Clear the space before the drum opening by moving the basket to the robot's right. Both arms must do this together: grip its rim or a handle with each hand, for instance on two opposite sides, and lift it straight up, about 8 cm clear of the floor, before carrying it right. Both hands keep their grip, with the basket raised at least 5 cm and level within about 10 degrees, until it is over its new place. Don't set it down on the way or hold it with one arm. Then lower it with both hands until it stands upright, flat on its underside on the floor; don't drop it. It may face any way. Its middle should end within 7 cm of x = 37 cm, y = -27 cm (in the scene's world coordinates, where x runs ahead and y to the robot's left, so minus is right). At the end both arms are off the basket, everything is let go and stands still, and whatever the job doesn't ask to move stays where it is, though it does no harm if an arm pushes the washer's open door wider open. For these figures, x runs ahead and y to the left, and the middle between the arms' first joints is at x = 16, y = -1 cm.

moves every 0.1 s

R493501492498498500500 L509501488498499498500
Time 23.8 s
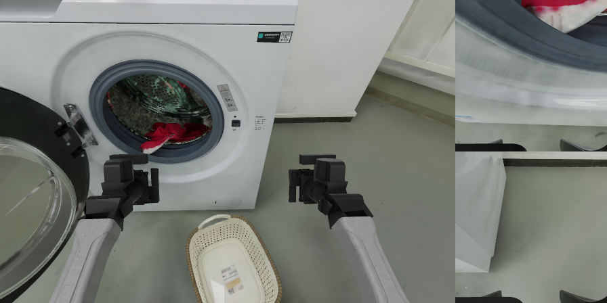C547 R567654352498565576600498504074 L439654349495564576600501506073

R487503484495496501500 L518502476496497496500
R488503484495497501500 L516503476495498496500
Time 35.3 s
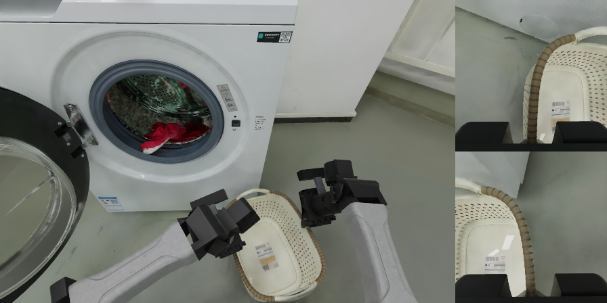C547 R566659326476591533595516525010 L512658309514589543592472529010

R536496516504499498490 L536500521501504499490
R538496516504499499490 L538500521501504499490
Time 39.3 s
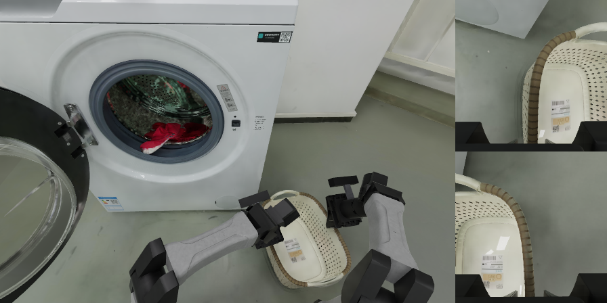C547 R596680335479591536597513521033 L541680322518589542593471521035

R499499501
hold
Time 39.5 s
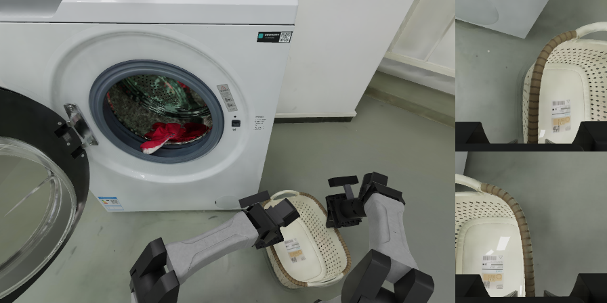C547 R596680336479591536597514522033 L541680322518589542593471521035

hold
hold
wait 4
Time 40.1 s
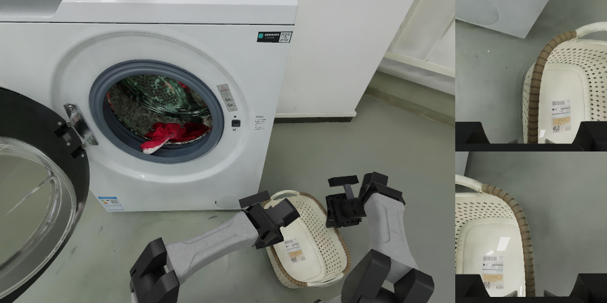C547 R596679336479591537597514522033 L541680322518589542593471521035

hold
R500492498500500500540 L499491498500499500539
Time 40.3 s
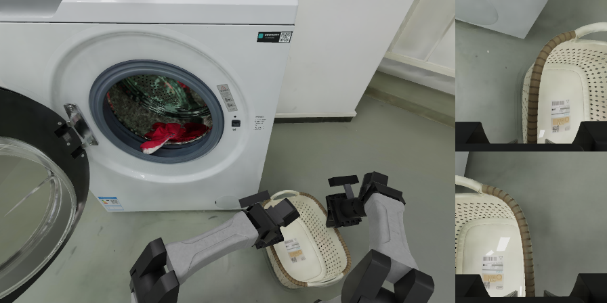C547 R596679336479591537597514522033 L541680322518589542593471521035

R501485496500500500540 L498485496500499500539
R503472494500500500528 L496472493500499500527
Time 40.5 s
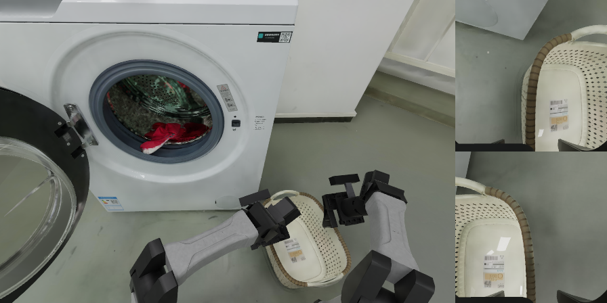C547 R596676336479590537597513522071 L541677322519589543593470520072

R504464490500500501507 L494464491500499500506
R504464488 L492463489
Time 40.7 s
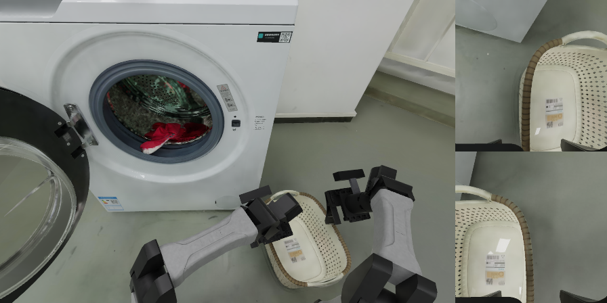C547 R598669336480590540597512522074 L542671321520588543593469520075

R502470485497500502500 L491467488
R498485486496500502500 L490481490499499503500
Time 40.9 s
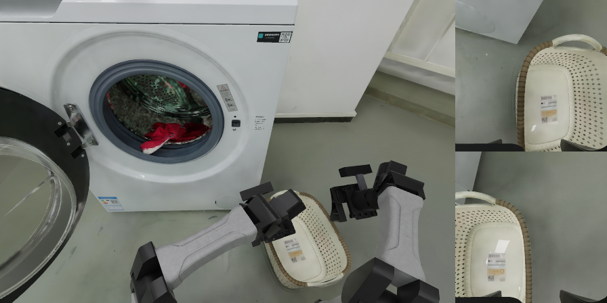C547 R599663335481589541597511522074 L542666320521588543593468520074

R496497488495500503500 L490492492498498503500
R497505491495500503500 L491500495499498503500
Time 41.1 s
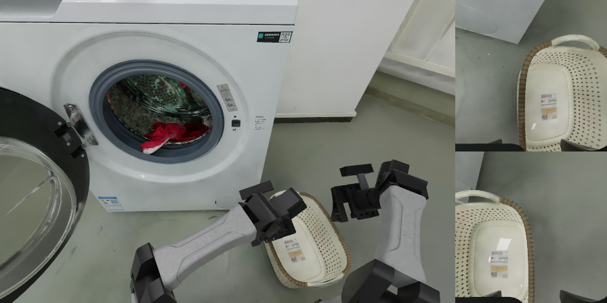C547 R598662334480590539597512523074 L541664319520588543593469520074

R498506494496500502500 L493502497499498502500
R500505496497501501500 L495501498
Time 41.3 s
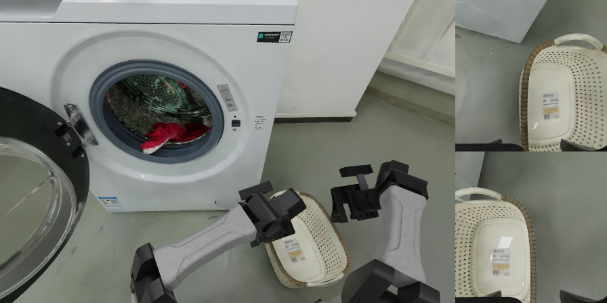C547 R597663333479590538597513523074 L540664319519589542593470520074

R501505498 L496501498
R501505498 L496501498
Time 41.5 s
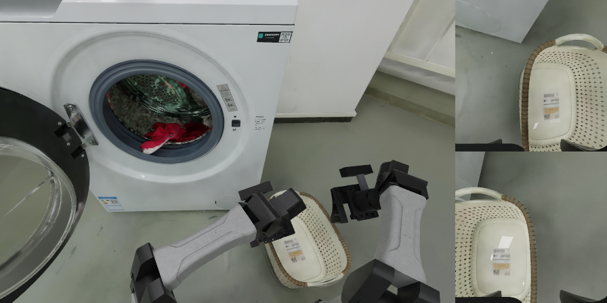C547 R597663333479590538597513523074 L540664319519589542593470521074

R501505498 L497501499
R501505498 L497500499
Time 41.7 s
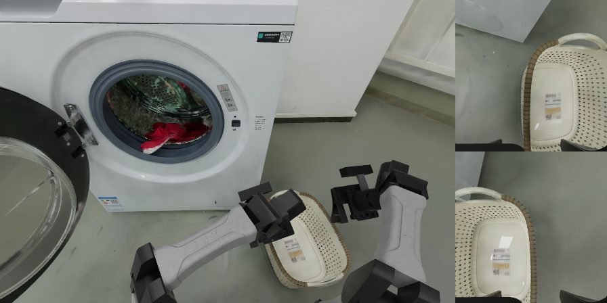C547 R597663333479590538597513522074 L540665319518589542593471522074

R501505499 L498497499
R501505499 L499496500
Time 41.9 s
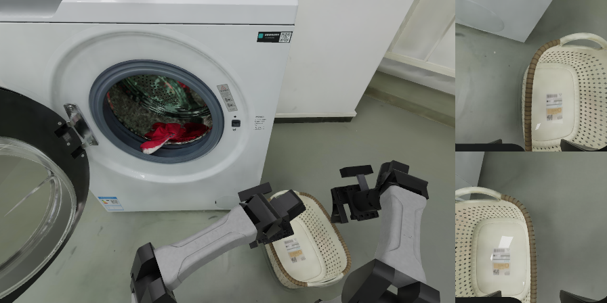C547 R598663333479590538597513522074 L539666319517589542593472522074

R500504499 L500496500
R501503499 L500495500
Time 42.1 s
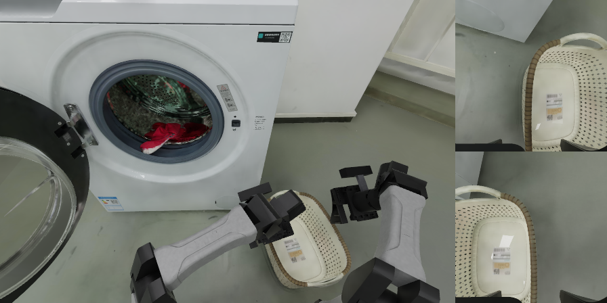C547 R597664333479590537597514522074 L539666319517589542593472522074

L500496500
L500497500
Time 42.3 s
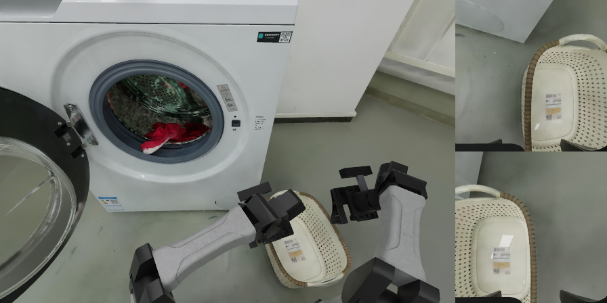C547 R598664332479591537597514522074 L539665319518589542593471522074

hold
hold
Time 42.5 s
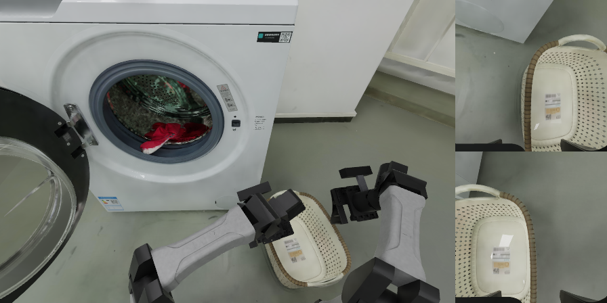C547 R598664332479591537597514522074 L539664319518589542593471522074

hold
hold
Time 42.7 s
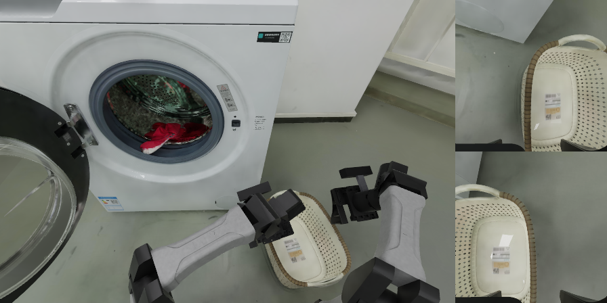C547 R598664332479591537597513522074 L539664319518589542593471522074

hold
hold
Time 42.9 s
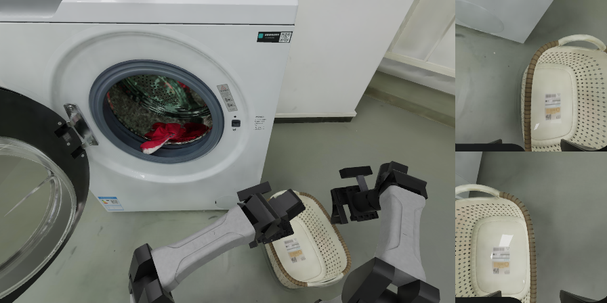C547 R598664332479591537597514522074 L539664319518589542593471522074

hold
hold
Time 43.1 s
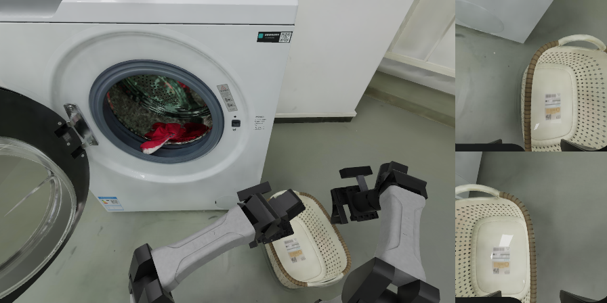C547 R598664332479591537597514522074 L539664319518589542593471522074

hold
hold
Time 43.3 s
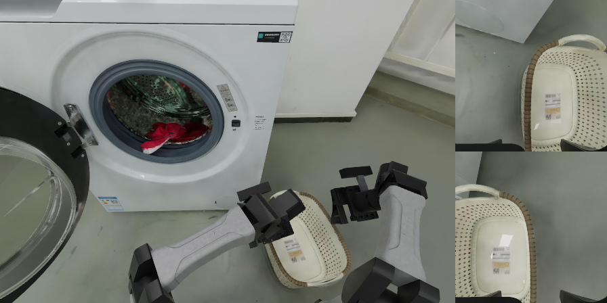C547 R598664332479591537597514522074 L539664319518589542593471522074

hold
hold
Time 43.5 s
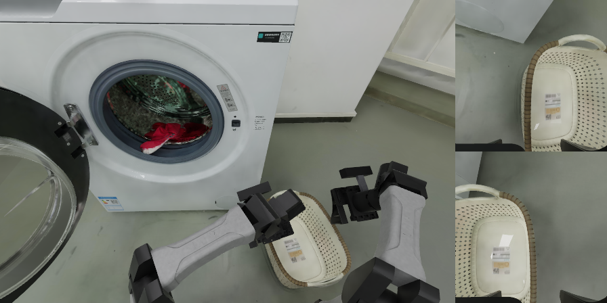C547 R598664332479591537597514522074 L539664319518589542593471522074

done
